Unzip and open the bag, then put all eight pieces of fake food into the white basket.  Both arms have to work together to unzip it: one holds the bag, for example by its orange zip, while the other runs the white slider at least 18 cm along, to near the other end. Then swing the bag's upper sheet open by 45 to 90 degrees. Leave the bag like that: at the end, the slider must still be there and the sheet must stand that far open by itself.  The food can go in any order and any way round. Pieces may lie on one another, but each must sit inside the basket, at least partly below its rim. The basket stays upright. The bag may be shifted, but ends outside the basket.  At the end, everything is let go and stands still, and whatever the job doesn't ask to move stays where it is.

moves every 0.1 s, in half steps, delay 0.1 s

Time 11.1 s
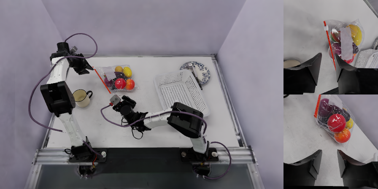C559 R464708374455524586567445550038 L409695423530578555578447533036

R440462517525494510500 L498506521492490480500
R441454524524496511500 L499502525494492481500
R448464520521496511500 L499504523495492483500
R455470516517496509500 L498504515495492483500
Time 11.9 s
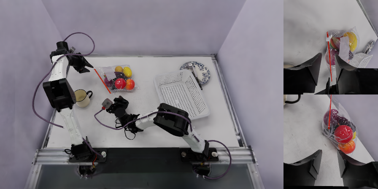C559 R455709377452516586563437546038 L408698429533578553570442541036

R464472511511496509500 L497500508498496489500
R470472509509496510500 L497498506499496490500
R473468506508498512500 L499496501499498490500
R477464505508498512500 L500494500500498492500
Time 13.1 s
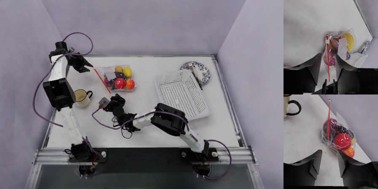C559 R450706379451509586565438544038 L408699430537577553566438544036

R500504497
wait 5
R488504516 L501508507500498500500
R478504529499498499500 L502516511
R471504537 L502520514
R477508537 L505526520
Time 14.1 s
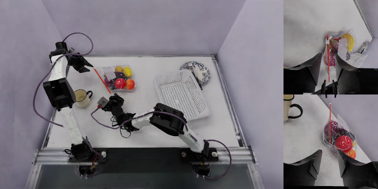C559 R446705380449507585566439545038 L408700430537577553565438544036

R488510541 L506526522
R495512539497500494500 L509524522
R497512535497502494500 L510518520
R497510530497500494500 L513514520
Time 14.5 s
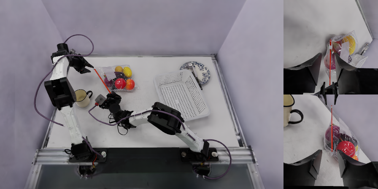C559 R443706384448507585565439545038 L408704432537577553564438545036

R497510527 L512514519
R499510525 L511516517
R502508526 L508514517
R502508526 L506512516
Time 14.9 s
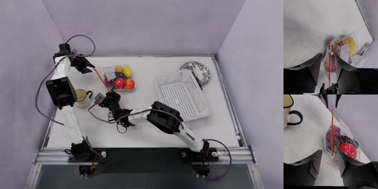C559 R441706386447508585565439546038 L409706434537576553564438545036

R503508521499502496492 L505508514501498504490
R505508517499502496492 L504506510501498504490
R508508515499504496494 L502504509501498504493
R508506515 L501504507503498506500
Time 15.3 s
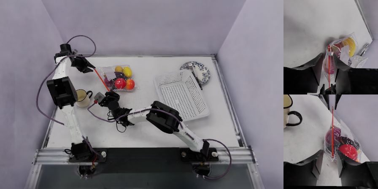C559 R441706387447508585565439546031 L410706435537576553564437545027

R508504515 L503504506503498506500
R509504513 L503504506
R508504509499502496486 L504504502498498504490
R506504503500502497486 L503504497497498503490
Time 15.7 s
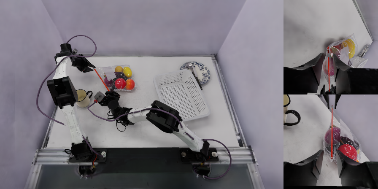C559 R442707389448509585564438545028 L410707436536576554565438544025

R501502499500500497490 L500502497499500501493
L499500496
R499502496 L499500496
R499500496 L499500496
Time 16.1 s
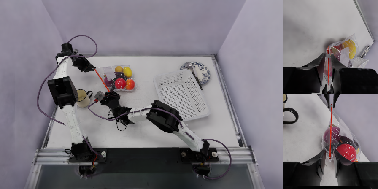C559 R442707389449509585564438545018 L410707436535577554565439545018

R499500496500500500482 L497496497500500500483
R500500497500500500482 L497494500500500500483
R500502497499500501488 L499494499500500500489
R501504499499500501488 L499494499500500500492
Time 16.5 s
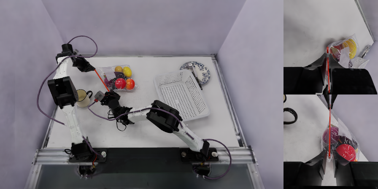C559 R442706389449509586564437544013 L410708436535577553565439545009

R501504499499500501488 L499494499500500500492
R501504499 L500494500500500500492
L501494499
R501504499 L501494499
R501504499 L499494499
R501504499 L499494499
L501496499
hold
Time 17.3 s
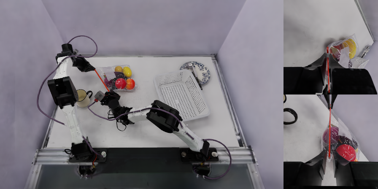C559 R442706389449509586564438545013 L410707436535577553565439545009

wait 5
L517498474
L533498451
L530498450
L536498445
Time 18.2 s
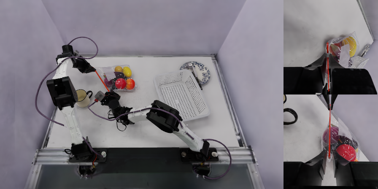C559 R442707389449508586565438545013 L413707431536577553564439546009

L535500446
L530502456
L535500449
L535500449
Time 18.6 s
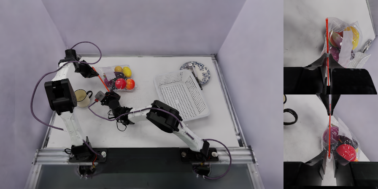C559 R442707389449508586565439545012 L419707422537577552565439546009

L529500460506498503492
L535500452
L535500449506498503492
L529500460506498503492
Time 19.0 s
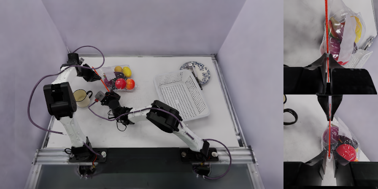C559 R442707389449508586565439545012 L425707413537577552564438545009

L535500452
L535500452
L530502459
L535500452
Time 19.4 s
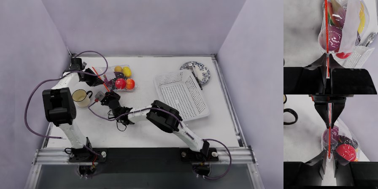C559 R442707389449508586565439545012 L430706405537577552565439545009

L536500451506498503492
L529502460506496503492
L527500464
L518500475506496503492
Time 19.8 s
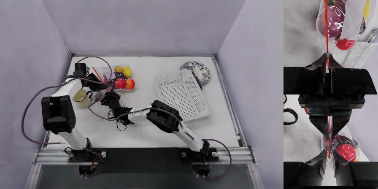C559 R442707389449508586565439545012 L437706396537578551565439545009

L514502482506498503492
L510500488504498502492
R501500501500500497514 L504498502506498503514
R503498503500500497506 L504498507504498502510
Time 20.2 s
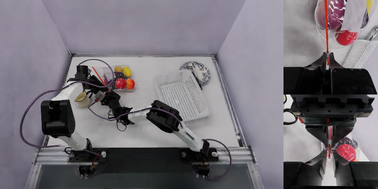C559 R442707389449508586565439545013 L439706392537578551565439545009

R508494503500500497519 L507492507506498503523
R510476505503500506510 L511490509504498502513
R515468492502498511512 L506478503503498500513
R518452484505498517500 L500468497
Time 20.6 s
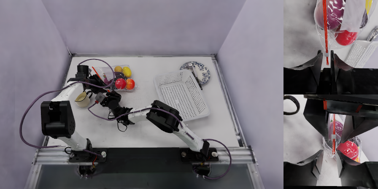C559 R444712389450515585559434546031 L439705392535578552566440545031

R512442486506498522500 L497470500
R505426485509500524500 L494468497
R499414484510500529500 L493476495
R501414483511500530500 L492480494
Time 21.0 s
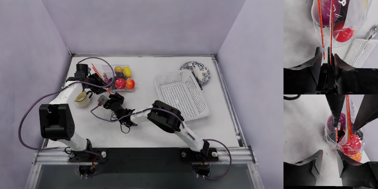C559 R449715386451520585555432548034 L440701391535578552566440545034

R497414481510500532500 L489480494
R494414481511500533500 L489480497
R492414480511500533500 L489480497
R494414481511502533500 L490480498
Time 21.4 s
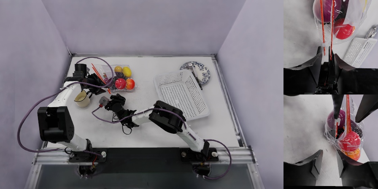C559 R451716384450522584553431549034 L439699389534578552565440546034

R492410485513502535500 L492482500
R490410493513504537500 L493486504
R489412497513504537500 L494490505504502499500
R489412500511504536500 L497494508506502497500
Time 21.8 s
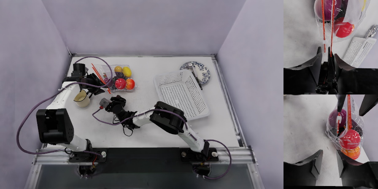C559 R451715382450522584553431549034 L438697388534578552565441547034

R489414500511504536500 L497494508506502497500
R489414500511504536500 L498494510507504499500
R487418501511502533500 L498494510507504499500
R487434501509502530500 L498494510507502499500
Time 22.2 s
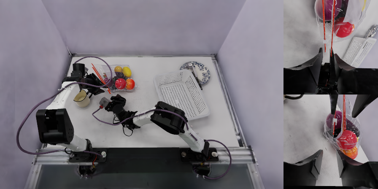C559 R451711382450518585556432548034 L438697387534578552565441547034

R491458502507502523500 L500496508
R494480503505500514500 L500496508
R496492501502500509500 L501498507
hold
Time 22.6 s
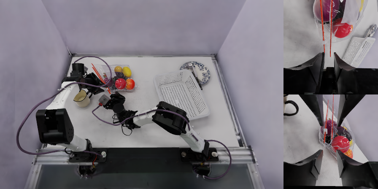C559 R450704382449510586564437545034 L438696388535577554565439545034

R497508500
R500510500 L500504497
R500512500 L500504497
R500512500 L499506496
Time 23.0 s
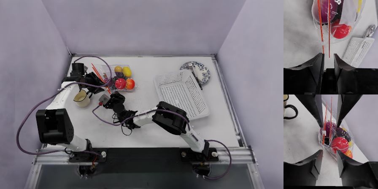C559 R450703382449508586565438544034 L438696389535576555565438544034

R500512500 L499506496
R500512500 L500506494
R500512500 L500504497
R500512500
R500512500
R500512500
R525502488493502498500 L486506518497500500484
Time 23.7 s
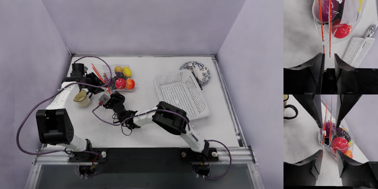C559 R450703382449508586565438544034 L438696389535576554565439544034

R551492475489506500500 L476510539497500500484
R574480465483508502500 L465512556497500500488
R556450473488508508500 L472514550
R558426480488512516500 L477516546497504500488
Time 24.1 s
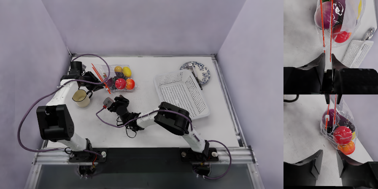C559 R458707378451517585562439548034 L433697395534577555565439546019

R567436485486516518500 L477514546499504499488
R591462481480520510500 L472512558500504500491
R577472486483518508500 L477514546
R580470492481520509500 L490522536497504500496
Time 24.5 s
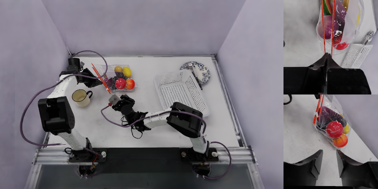C559 R468701374455521587569446549034 L429699402533576555565439545002

R584472494481522509500 L502524528
R602478490477526507500 L506526533
R586478497483524508500 L506522530
R589476500483526508500 L509518524
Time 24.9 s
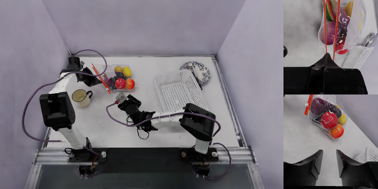C559 R478697371460527587574454548034 L428702404534578553565440546000

R595484497484526506500 L510510520
R609488492480528505500 L510508520
R592484494484526504500 L508508517
R591478496486528505500 L509508516
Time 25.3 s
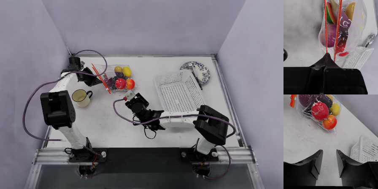C559 R489695370467533588580461545034 L428703405534577554565439546000

R597486493486528505500 L511506515
R611490491483530502500 L514504515
R597490493487526501500 L514502515
R595484491489528502500 L518498519
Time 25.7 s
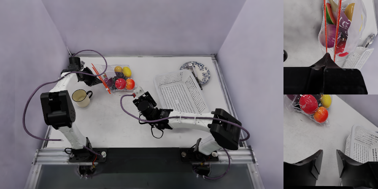C559 R500692368474538589586467539034 L428702405534577554565439545000

R598490489487530501500 L523494522
R615494487484534501500 L527492524
R598492492490530501500 L523498517
R598492489490530501500 L525494515497504500500
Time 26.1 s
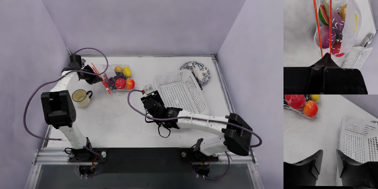C559 R510690367481542589590472533034 L430700408534575556566438542000

R601496486490530498500 L526492514499506501500
R615494484489534500500 L530484515500510503500
R600492487493528498500 L529490514500508503500
R601490486493530498500 L526486511501510504500
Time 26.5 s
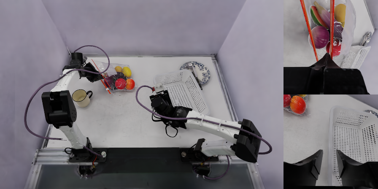C559 R523687365490545589595478522034 L434695410536573558567437538000

R603494485492530497500 L525482507501512504500
R615496484492534497500 L525472507503514506500
R597494484493530495500 L522476507503514506500
R597494482494530497500 L525474507503514506500
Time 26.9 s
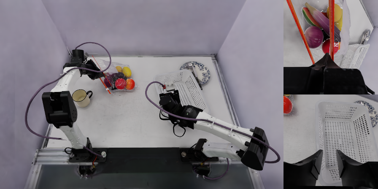C559 R535685363499548588598481511034 L436690412537572559570437533000

R600496482493530495500 L531476504503516506500
R614490482494534497500 L536468507504518504500
R596490483497528497500 L532476506504514504500
R593492480497528497500 L534478507501514504500
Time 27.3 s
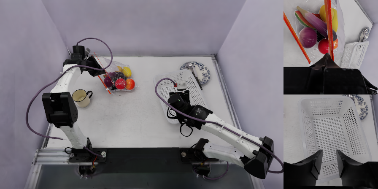C559 R548683362510549587599484498034 L439684413539570560573437525000

R593496477496528496500 L536482507501516504500
R607496478494532497500 L543470512503518506500
R590496480496526496500 L538480512503516506500
R586498478494524497500 L541486509501514504500
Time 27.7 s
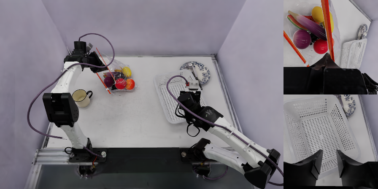C559 R561680360521548585598487483034 L443678415541568561576438518000

R585500477493522495500 L541492509500514506500
R596498474494526497500 L548488513503516506500
R577502478495520494500 L540492515501514504500
R572502478495516494500 L542492513503514506500
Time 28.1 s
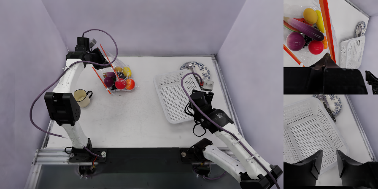C559 R574678358532547582594491468034 L449673416544566561578438510000

R575498478495516494500 L543494515501512507500
R590496477496520496500 L552490518504514507500
R572496481496514496500 L546496515501512507500
R564494484499510496500 L545500516502512509500
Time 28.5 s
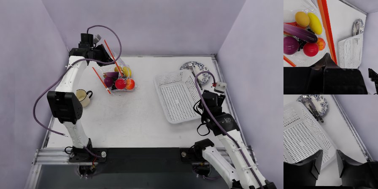C559 R587677354544547577588492454034 L455669418547564561579439503000

R561490490502508496500 L543502517502512509500
R577486489506514497500 L550500522504512510500
R561482493509510498500 L543506517502510509500
R557480500510506496500 L547508519502510509500
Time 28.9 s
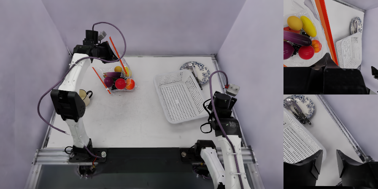C559 R597677351552547572583493445034 L460667420549562561580440497000

R558478501513504496500 L547510519502510509500
R572476499514508495500 L551508526505512509500
R562474500513508493500 L547512522505510509500
R545472508513500493500 L532518514501506507500
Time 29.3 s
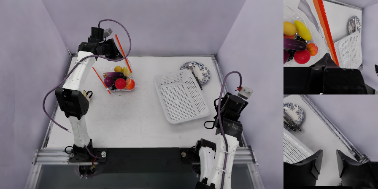C559 R610676347561544566574496433034 L468665423552561560581442489000

R536474513513496493500 L518520511498502507500
R541478509510500493500 L511516512497500506500
R541482506509502495500 L511516512
R531482510507498493500 L512518508497500506500
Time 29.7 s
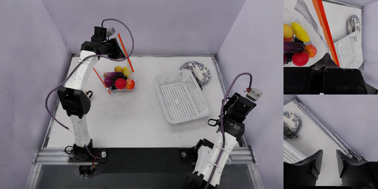C559 R616674347563541566572500431034 L469664423552561560581443488000

R525484510507498493500 L513520505497500506500
R525484507506498492500 L514520506497500506500
R522484507506498492500 L512520508
R524484505505500493500 L511520506
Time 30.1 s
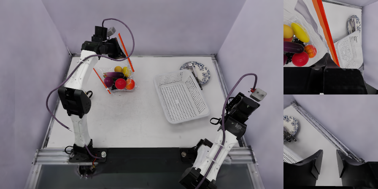C559 R619673347564539566571501430034 L470664423552561560581443487000

R524486505505500493500 L511520509
R518488505503498494500 L511520509
R515486505502498493500 L510520507
R510488505502496493500 L510518505
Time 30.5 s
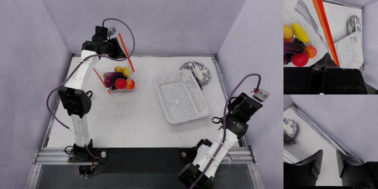C559 R621673347565538566570503429034 L471665424551561560582444488000

R507488505502496493500 L506512500
R507488505502496493500
R507488505502498493500 L499496501
R506490503502498493500 L499496501
